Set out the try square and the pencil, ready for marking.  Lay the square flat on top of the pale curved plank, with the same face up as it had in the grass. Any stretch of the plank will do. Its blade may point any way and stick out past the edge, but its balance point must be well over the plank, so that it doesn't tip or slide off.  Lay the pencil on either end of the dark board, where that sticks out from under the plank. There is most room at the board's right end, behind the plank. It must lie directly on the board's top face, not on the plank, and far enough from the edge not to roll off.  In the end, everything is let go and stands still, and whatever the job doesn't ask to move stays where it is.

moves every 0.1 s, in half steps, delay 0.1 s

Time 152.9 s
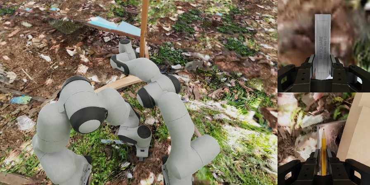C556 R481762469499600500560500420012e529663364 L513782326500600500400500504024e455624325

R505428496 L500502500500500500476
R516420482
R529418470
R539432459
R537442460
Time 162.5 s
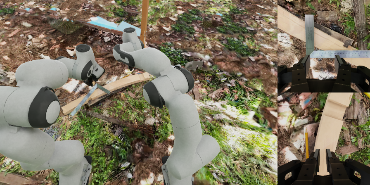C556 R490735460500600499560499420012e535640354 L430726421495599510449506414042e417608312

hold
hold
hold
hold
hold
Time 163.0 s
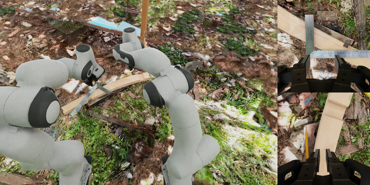C556 R490735460500600499560499420012e535640354 L430726421495599510449506414042e417608312

hold
hold
hold
hold
hold
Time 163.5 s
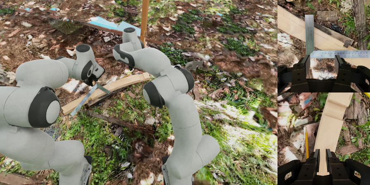C556 R490735460500600499560499420012e535640354 L430726421495599510449506414042e417608312

done
